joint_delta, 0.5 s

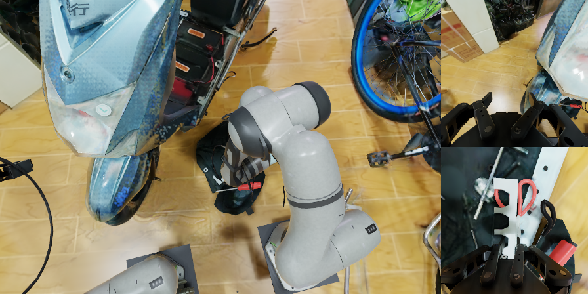R joints 12 48 -1 -142 -6 185 78, 360 -158 28, -9 -3 -100, -87 -48 9, 32. L joints 15 -51 20 -152 2 129 29, 349 447 601, 49 0 -87, 0 -100 0, 88. Camera 87 -4 1212, 30 -7 -95, -23 -97 0

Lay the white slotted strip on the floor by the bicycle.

R500498500498502499498468
